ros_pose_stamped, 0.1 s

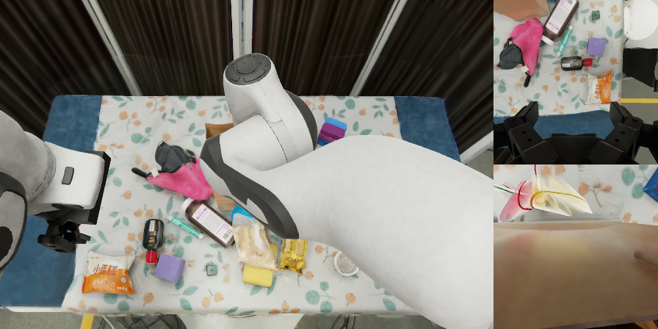R 515 -40 140, -3 -12 -99, 16 -98 11, 81. L 341 254 316, 5 1 -100, -100 1 -5, 85. Camera 200 -25 860, 40 4 -92, 6 -100 -2
right_pose: {position: {x: 0.5154, y: -0.0398, z: 0.1403}, orientation: {x: 0.995, y: 0.082, z: -0.018, w: 0.057}}
right_gripper: {position: 0.0815}
left_pose: {position: {x: 0.3407, y: 0.2538, z: 0.3165}, orientation: {x: -0.704, y: 0.710, z: -0.013, w: 0.020}}
left_gripper: {position: 0.0849}

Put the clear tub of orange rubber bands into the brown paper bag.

right_pose: {position: {x: 0.5164, y: -0.0397, z: 0.1326}, orientation: {x: 0.995, y: 0.082, z: -0.018, w: 0.061}}
right_gripper: {position: 0.0700}
